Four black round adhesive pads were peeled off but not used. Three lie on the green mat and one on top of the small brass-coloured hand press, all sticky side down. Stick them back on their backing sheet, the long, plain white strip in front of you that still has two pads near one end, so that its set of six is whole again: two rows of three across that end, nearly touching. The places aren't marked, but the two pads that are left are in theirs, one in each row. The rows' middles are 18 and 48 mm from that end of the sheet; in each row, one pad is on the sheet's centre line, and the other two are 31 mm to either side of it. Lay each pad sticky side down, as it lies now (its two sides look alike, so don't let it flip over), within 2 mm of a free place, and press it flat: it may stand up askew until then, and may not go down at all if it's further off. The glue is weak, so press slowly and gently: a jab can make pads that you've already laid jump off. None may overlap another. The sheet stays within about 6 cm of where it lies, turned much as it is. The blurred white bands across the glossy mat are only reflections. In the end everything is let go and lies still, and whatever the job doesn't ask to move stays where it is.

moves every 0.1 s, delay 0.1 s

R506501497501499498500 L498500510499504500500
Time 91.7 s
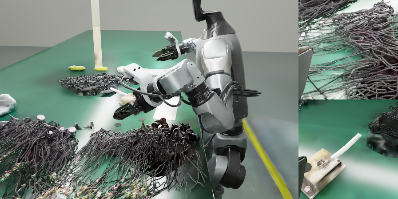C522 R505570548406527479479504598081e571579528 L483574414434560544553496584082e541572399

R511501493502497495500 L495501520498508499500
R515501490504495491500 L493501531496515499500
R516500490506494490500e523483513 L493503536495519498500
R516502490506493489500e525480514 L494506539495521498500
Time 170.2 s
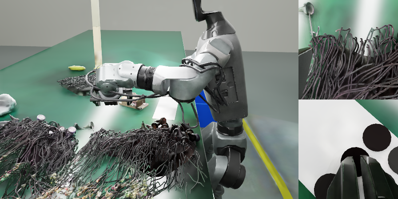C522 R524616550446576464444500583004e577548547 L473582441498570572600499504082e520548397

hold
R501501500
R501502500
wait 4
R500498500
R500494500
R492494501500500500530
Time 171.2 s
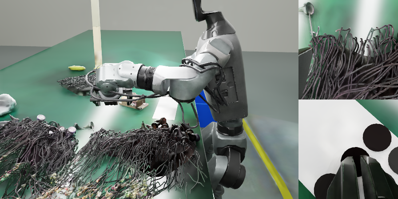C522 R525616550447577464444500583004e576548548 L473582441498570572600499504082e520548397

R484494503499500501530
R481495503499500501517
R488499503
R492500503
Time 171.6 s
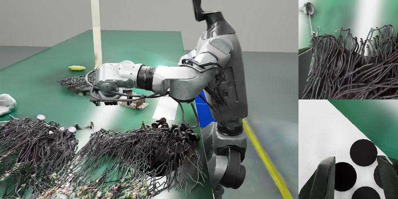C522 R519614550447576464443500582034e574548548 L473582441498570572600499504082e520548397

R492499502
R494499502
R497500501
R499502501
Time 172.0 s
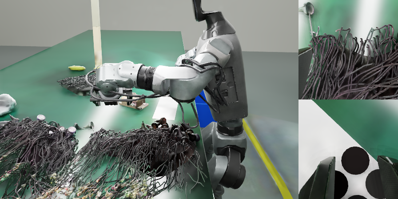C522 R517614551447577464444501583034e573550548 L473582441498570572600499504082e520548397

R499503501
R498503500
R498502500
R499501500
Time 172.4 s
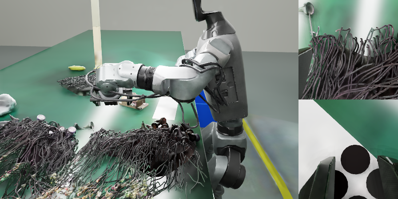C522 R517616551447577464444501583034e573551548 L473582441498570572600499504082e520548397

R499501501
hold
R498499500
R498499500
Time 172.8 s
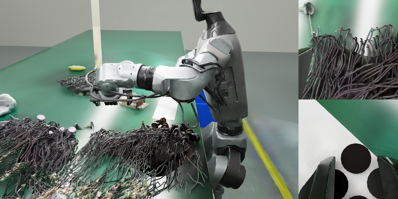C522 R517616551447577464444501583034e572551548 L473582441498570572600499504082e520548397

R498499500
hold
hold
hold
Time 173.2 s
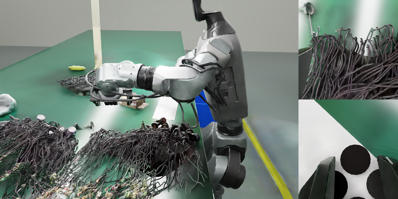C522 R517616551447576464444501583034e572551548 L473582441498570572600499504082e520548397

R499500500
R499501500
hold
hold
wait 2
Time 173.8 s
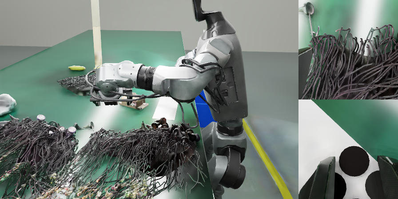C522 R517616551447576464444500583034e572552548 L473582441498570572600499504082e520548397

R500500500500500500492
R500500500500500500492
R500500500500500500495
hold
hold
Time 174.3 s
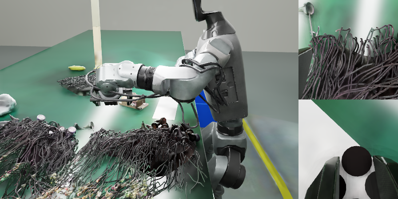C522 R517616551447576464444500583026e572552548 L473582441498570572600499504082e520548397

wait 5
R500500500500500500507
R500500500500500500507
hold
hold
hold
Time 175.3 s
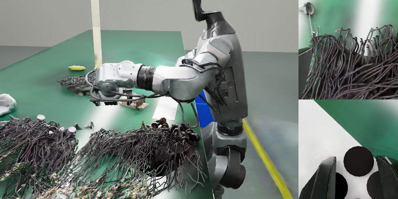C522 R517616551447576463444501583032e572552548 L473582441498570572600499504082e520548397

hold
R500497500
R500494500
R499492500
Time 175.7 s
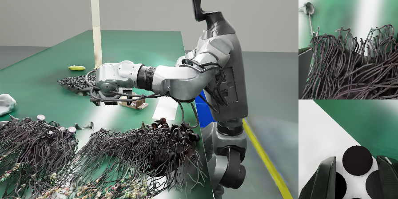C522 R517616551448577464444501583032e572551548 L473582441498570572600499504082e520548397

R497490500
R497492500
R498495500
R497497499500500501474
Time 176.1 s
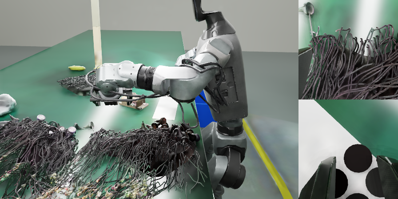C522 R517614551448577464444501583032e573550548 L473582441498570572600499504082e520548397

R498498500500500501474
R498500500500500501487
R498501500
R498502500
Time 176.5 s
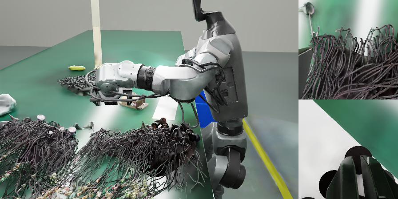C522 R517614551447576464444501583005e573550548 L473582441498570572600499504082e520548397

R500503500
R500503500
R500502500
R500502500
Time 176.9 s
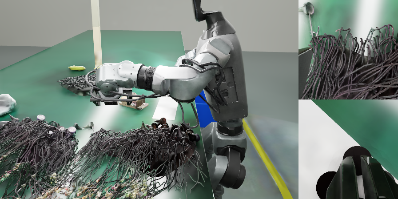C522 R517616551447576464444500583005e572551548 L473582441498570572600499504082e520548397

R500502500
hold
hold
hold
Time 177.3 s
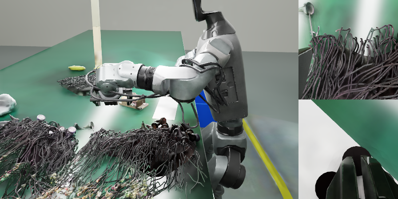C522 R517616551447576463444500583005e572551548 L473582441498570572600499504082e520548397

hold
R500498499
R500496499
R503485501501502499540
R506474502501505497540
R510468504502508497540
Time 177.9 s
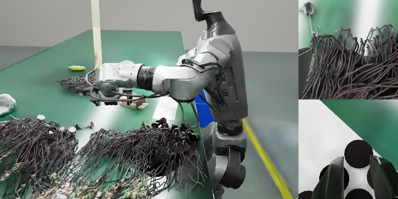C522 R520613553449580467446501584038e574545548 L473582441498570572600499504082e520548397

R511468503501511498540
R507476502501510500530
R495480500500506504513
R492486501500504505500
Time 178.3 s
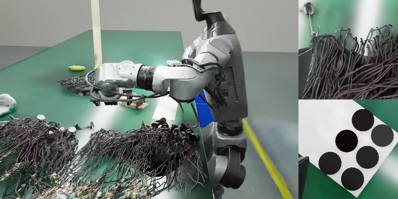C522 R527606554451584475456502590080e575532548 L473582441498570572600499504082e520548397

R497490502501503502500
R500492502501503501500
R500493502501503501500e509498497
R501493503501503501500
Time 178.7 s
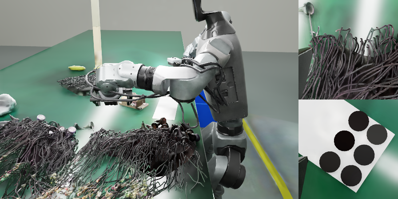C522 R528603555450584478461501592080e576529547 L473582441498570572600499504082e520548397

R503495502
R502497501
R500498500
hold
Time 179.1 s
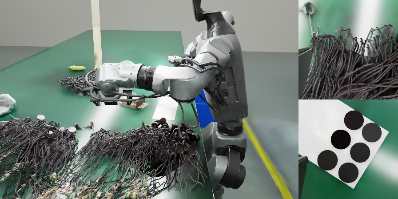C522 R529602556450584480462500592080e578529547 L473582441498570572600499504082e520548397

hold
hold
hold
hold
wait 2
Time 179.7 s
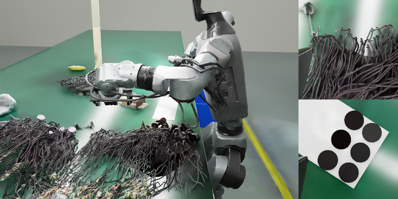C522 R529602556449584479462500592080e578529547 L473582441498570572600499504082e520548397

hold
hold
hold
hold
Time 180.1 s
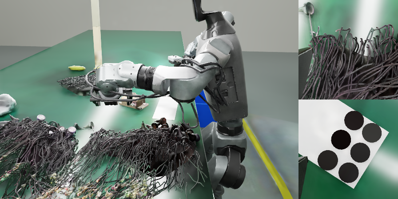C522 R529602556449584479462500592080e578529547 L473582441498570572600499504082e520548397

hold
hold
hold
hold
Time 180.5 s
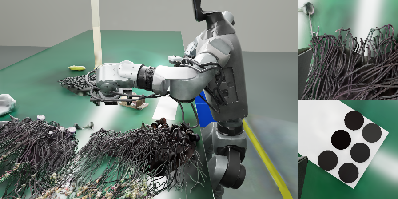C522 R529602556449584479462500592080e578529547 L473582441498570572600499504082e520548397

done
